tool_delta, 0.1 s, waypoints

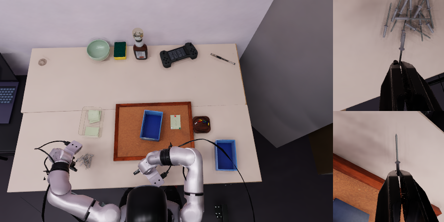R -72 1065 115, 0 100 0, -80 0 -60, 3. L -421 1069 139, 0 100 -6, 90 -3 -44, 2. Camera 1130, 1 94 35, 100 -1 0

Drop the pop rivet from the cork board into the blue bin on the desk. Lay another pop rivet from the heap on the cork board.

R500500500500500501497 L509496495502505500498
